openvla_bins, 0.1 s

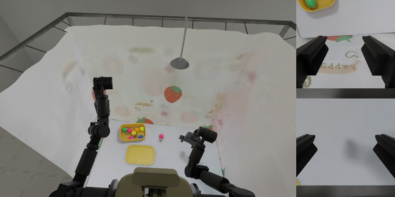R 312 367 1156, 0 50 86, 85 46 -27, 76. L -318 159 1034, -7 74 67, -15 66 -74, 50. Camera 1225, 0 -67 -74

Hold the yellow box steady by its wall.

107 122 131 138 123 121 184 129 128 128 127 128 129 168
